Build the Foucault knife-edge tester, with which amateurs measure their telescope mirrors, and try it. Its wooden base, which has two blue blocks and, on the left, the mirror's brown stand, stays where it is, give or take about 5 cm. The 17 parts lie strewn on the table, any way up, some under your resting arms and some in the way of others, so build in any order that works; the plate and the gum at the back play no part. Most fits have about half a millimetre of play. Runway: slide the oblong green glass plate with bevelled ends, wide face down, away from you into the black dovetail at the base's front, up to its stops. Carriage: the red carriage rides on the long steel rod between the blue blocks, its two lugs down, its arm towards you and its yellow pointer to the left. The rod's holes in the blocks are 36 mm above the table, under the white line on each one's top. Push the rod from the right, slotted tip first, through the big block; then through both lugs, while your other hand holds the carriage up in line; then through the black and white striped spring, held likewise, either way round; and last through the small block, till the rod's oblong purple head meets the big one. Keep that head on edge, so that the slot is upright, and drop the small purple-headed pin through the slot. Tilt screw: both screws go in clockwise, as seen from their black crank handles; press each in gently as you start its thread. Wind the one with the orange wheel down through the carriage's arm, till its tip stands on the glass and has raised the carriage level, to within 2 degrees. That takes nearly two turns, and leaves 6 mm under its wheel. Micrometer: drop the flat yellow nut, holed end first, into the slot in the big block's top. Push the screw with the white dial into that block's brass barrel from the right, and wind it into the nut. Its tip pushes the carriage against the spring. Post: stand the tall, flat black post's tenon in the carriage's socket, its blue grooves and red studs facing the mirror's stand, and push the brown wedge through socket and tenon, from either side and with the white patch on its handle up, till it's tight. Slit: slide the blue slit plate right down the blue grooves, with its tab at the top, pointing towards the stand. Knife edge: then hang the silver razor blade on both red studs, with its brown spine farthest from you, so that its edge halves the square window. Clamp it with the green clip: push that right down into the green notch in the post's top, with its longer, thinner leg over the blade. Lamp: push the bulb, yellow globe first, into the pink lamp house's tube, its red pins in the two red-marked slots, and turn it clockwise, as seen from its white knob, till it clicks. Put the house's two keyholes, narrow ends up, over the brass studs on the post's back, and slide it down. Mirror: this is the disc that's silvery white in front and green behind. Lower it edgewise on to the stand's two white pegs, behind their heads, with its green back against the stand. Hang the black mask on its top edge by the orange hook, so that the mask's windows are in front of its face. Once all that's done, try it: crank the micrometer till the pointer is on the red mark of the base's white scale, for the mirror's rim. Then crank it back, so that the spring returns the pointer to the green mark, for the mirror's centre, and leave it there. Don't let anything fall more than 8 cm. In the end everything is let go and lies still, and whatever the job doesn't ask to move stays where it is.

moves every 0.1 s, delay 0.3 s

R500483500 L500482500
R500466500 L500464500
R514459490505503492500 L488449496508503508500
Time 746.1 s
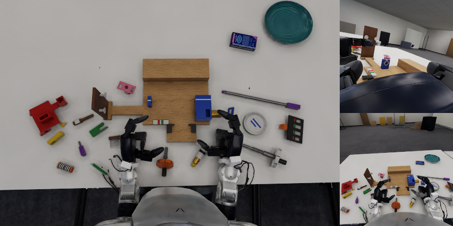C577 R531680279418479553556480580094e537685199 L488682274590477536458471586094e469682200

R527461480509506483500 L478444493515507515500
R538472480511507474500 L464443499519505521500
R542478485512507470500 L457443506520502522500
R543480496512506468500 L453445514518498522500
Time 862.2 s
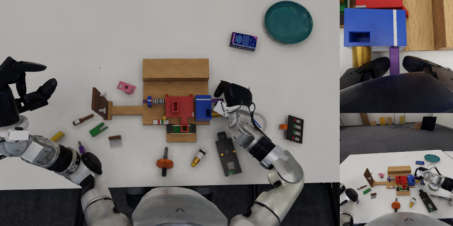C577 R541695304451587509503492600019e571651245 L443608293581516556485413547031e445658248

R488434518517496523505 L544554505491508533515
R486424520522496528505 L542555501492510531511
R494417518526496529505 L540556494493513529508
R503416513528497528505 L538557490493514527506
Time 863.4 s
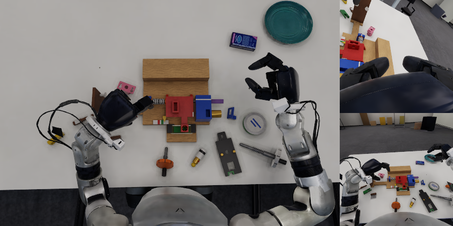C577 R553641306414532540517444581021e582644229 L483665283539591513580459544065e448673233

R539447464527508502500 L521535453495523508500
R534453465524507501500 L519530454495522506500
R519465477517504501500 L514522461496518504500
R508474487512502501500 L511517467497515503500
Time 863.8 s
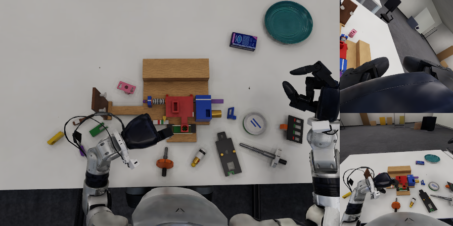C577 R570626296417515554527426562021e586639219 L491681267525597496595476520065e449677226

R502482494508501501500 L508515479498509501500
R502487496505501501500 L505517487499505500500
R502488497505501500500 L503511495
R502489497504501500500 L501506499
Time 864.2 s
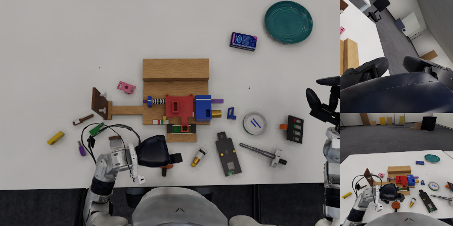C577 R576618290420507559529418550021e586635213 L496690253517598486598483499065e449678220

R502492498503501500500
R501495498
R501497499
hold
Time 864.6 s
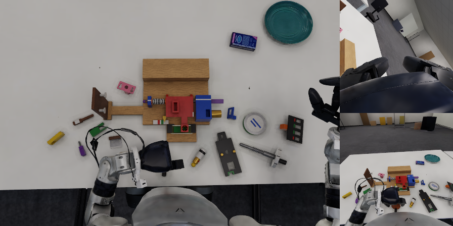C577 R576616289420505560530417547021e586634213 L496693250516598486599484495065e450679218

hold
hold
hold
hold
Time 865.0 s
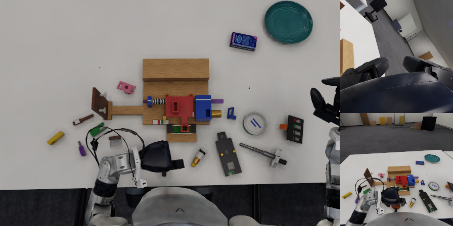C577 R576615289420504560530416546021e586634213 L497693250517598486598483496065e451679218

hold
L500503500
L500505500
L500505500
L500506500500499501500
